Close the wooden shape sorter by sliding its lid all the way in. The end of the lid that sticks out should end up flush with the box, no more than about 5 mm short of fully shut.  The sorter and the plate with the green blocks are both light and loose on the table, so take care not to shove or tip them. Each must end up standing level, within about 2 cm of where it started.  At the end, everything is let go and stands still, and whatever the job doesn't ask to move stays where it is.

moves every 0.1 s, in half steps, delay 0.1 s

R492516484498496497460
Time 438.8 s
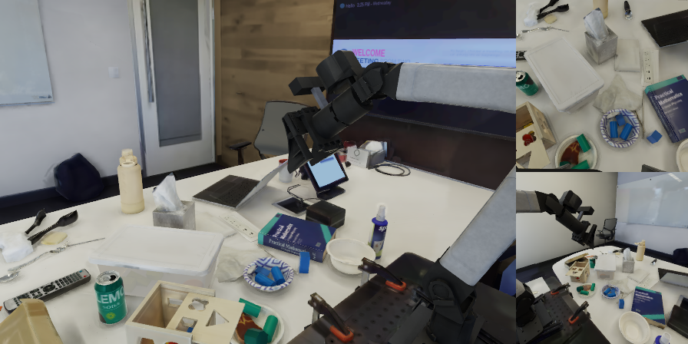C520 R524561423447566554572500570074

R483534468496490493460
R477556451494484490460
R476576442492482486462
R481584439489484483483
R480580442492484484500
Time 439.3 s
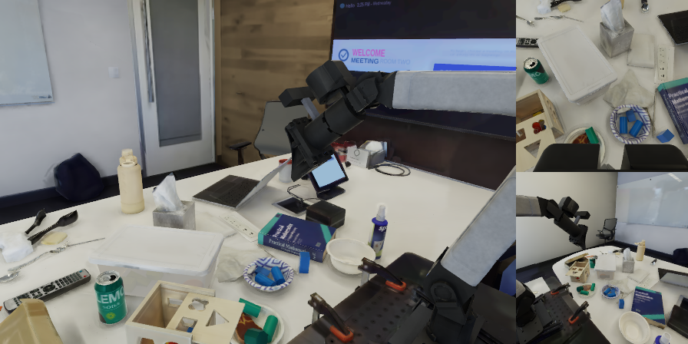C520 R520567416445569547564499576000

R478578445493484485500
R476582447492486484500
R487568463493492488500
R487572463492492486500
R485578460492490486500
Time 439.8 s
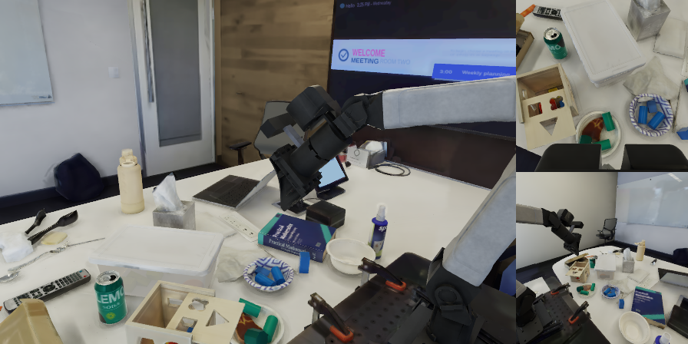C520 R514579404445575537554497584000

R481588451489486483500
R486576459491490485500
R490576461492490486500
R487576461493490488500
R485590453492486484500
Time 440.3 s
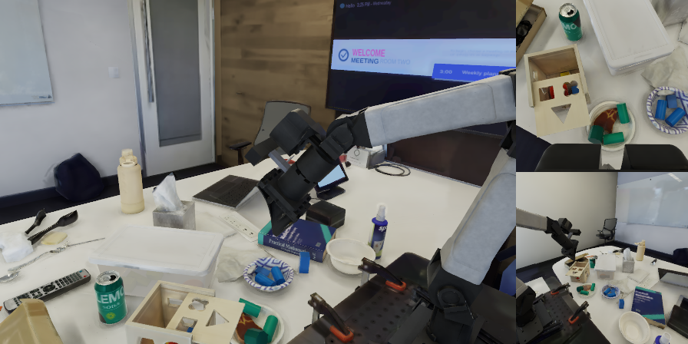C520 R510589397447580530546497589000

R490576461493488485500
R492578465493488485500
R492578465492488486500
R488590458491486485500
R496580463492488486500
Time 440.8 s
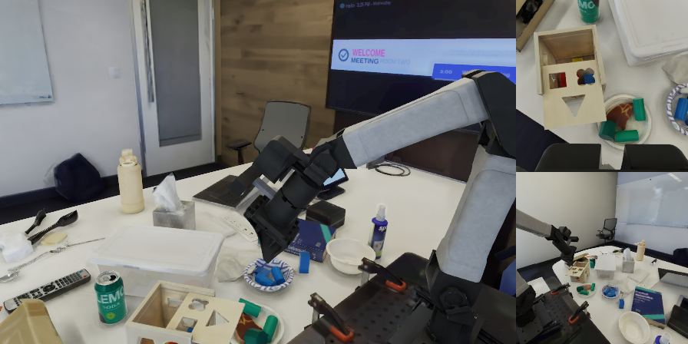C520 R506602390451584523537497593000

R499574465493488488500
R499564472494488490500
R499564475494488490500
R503562475494488490500
R507556477494490490500
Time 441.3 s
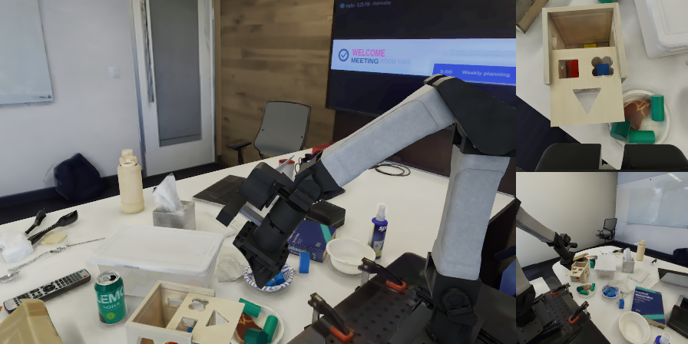C520 R503613385455587517531498595000

R509546480495490492500
R510542482495490492500
R513540483495492492500
R516542483494492490500
R516544483495492489500
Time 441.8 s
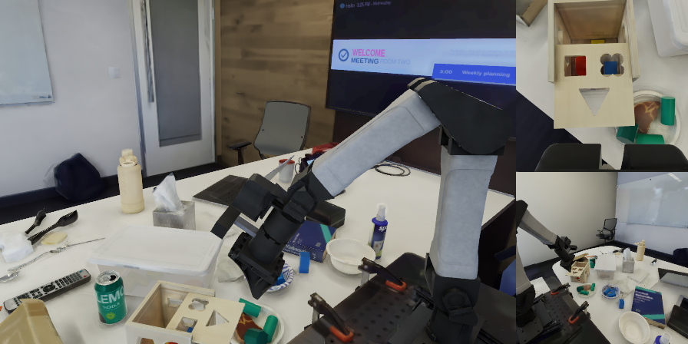C520 R501617383455588514528499596000

R518544484495492489500
R518536484496492490500
R519530488495494492500
R519526488496494493500
R520526490496494490500
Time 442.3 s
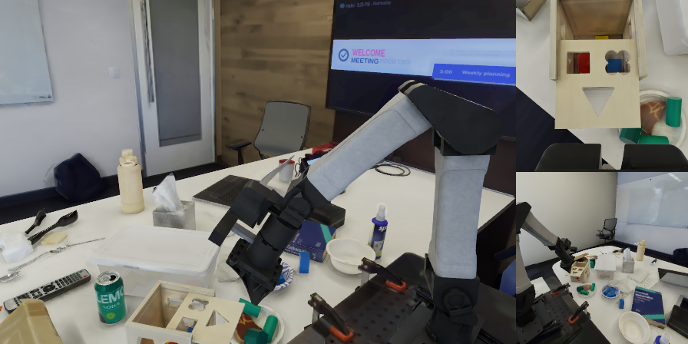C520 R501620382456589513526499597000

R521526489496496490500
R522526491496496490500
R521522492497496492500
R515514493499498494500
R505506497
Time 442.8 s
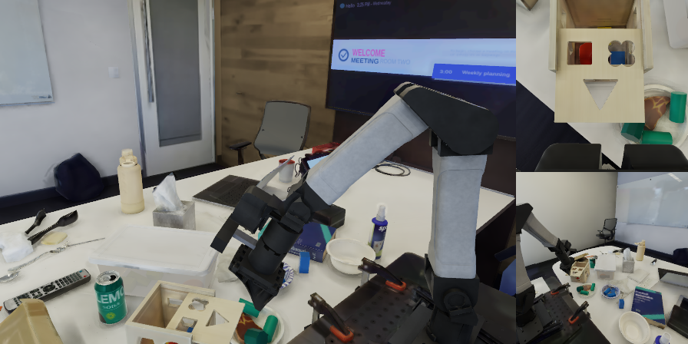C520 R503622381459590511524499597000

hold
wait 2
R493518497
R485538495
R481560495
R478568499
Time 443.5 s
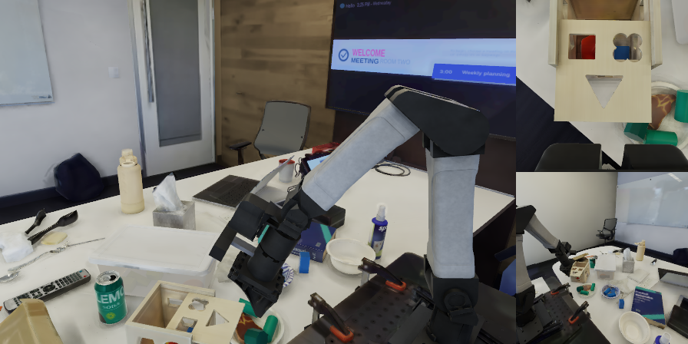C520 R503627380461591510523499597000

R465558508501506506500
R446546515501506509500
R424522521502506511500
R401498526504506514500
R391480530503506517500
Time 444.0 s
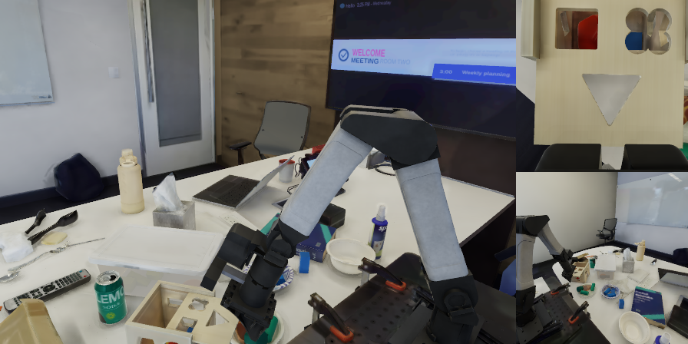C520 R499640380465593508522500598000

R406480527503506512500
R434486520501506506500
R455494514
R468496513
R472496512
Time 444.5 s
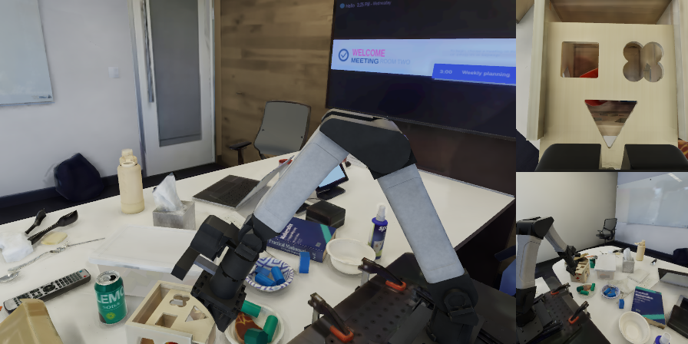C520 R485638384458590510522500598000

R476496510
R482496509
R482496509
R482496509
R479496511
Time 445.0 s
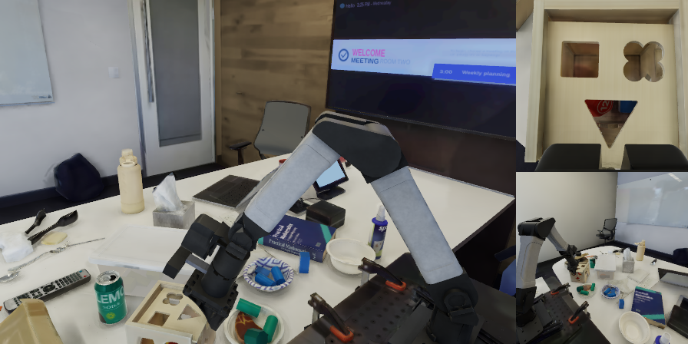C520 R480639385459591510522500598000

R480494510
R485496509
R490496506
R493496507
R494496506
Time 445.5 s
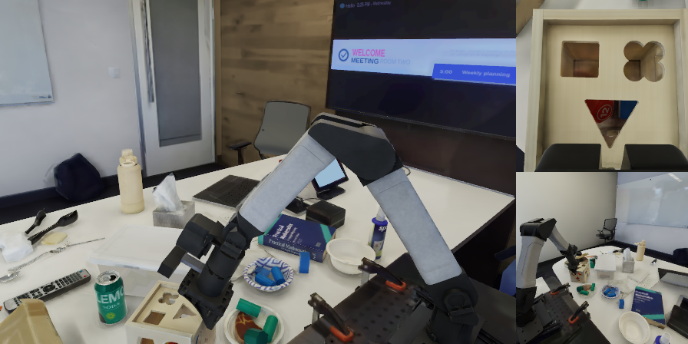C520 R478639385459591510522500598000

R494494506
R494494506
R494496506
R495496503
R497498502
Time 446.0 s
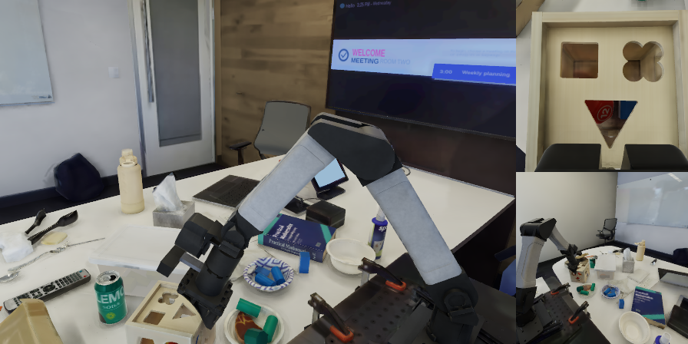C520 R478638385459591510523500597000

R497498502
R497498502
R497498502
R497498502
R497498502
R497498502
R497498502
R497498502
R497498502
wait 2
R510486496
R525472494
R537446491500498500540
R548420487500498500540
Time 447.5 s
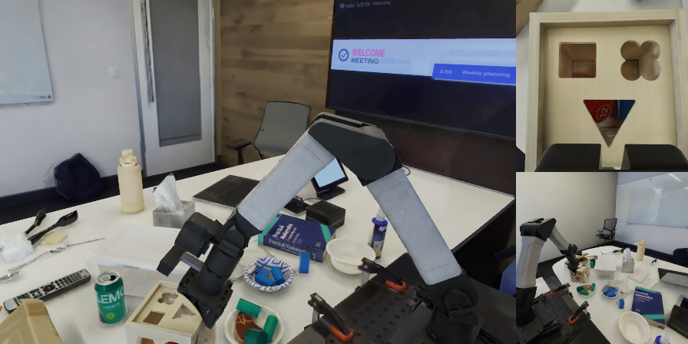C520 R479637385460591510524500597004

R544402487500498500540
R542402488499500498540
R542428488499500494527
R545452489496500490517
R539476490495498489500
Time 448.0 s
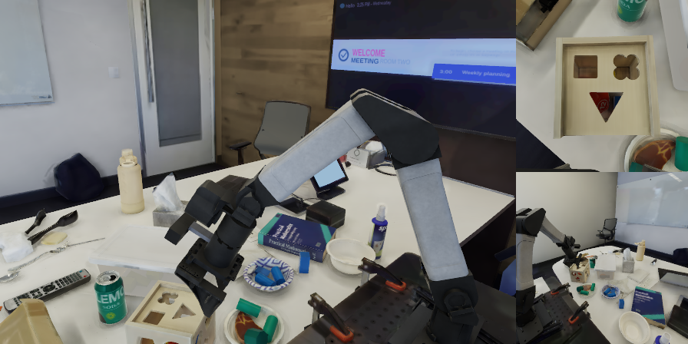C520 R481621385455589512525500597076

R530484491497498492500
R521484492
R515482493
R513482494
R513482494
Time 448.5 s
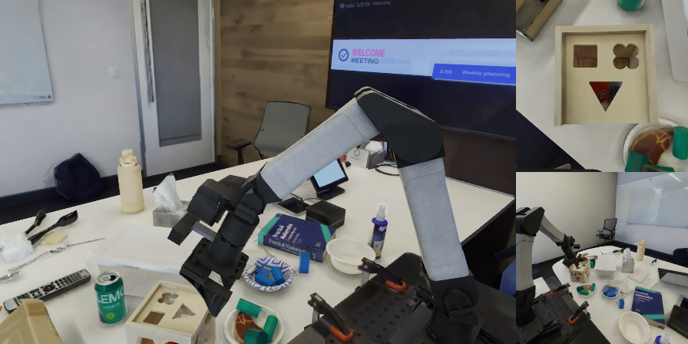C520 R484620384459591511525499597074

R511486495
R510494496
R511506495
R511510495
R510510496
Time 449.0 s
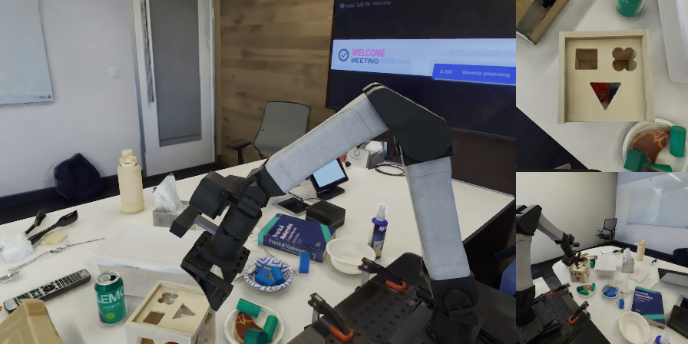C520 R485617384458590511525499597074

R506508499
R503506501
hold
hold
hold
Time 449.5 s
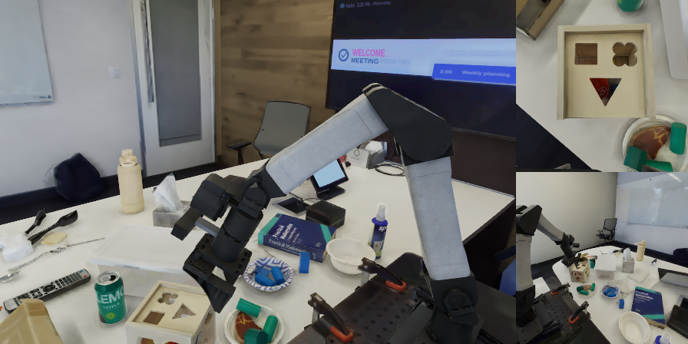C520 R486618384459591511524499597074

hold
hold
hold
hold
hold
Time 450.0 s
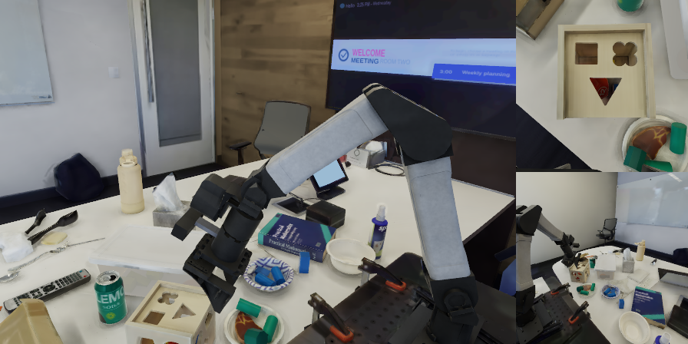C520 R486618384459591511524499597074

hold
hold
hold
hold
hold
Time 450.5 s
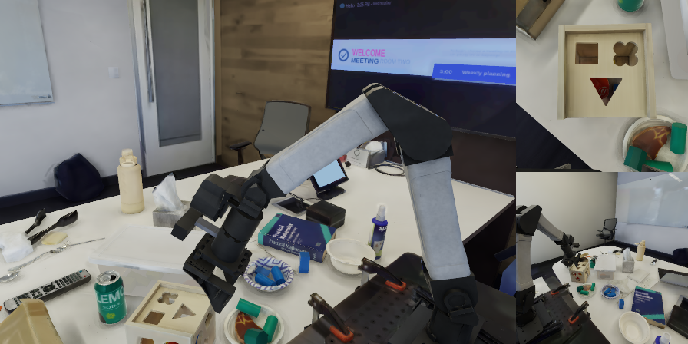C520 R486618384459591511524499597074

done
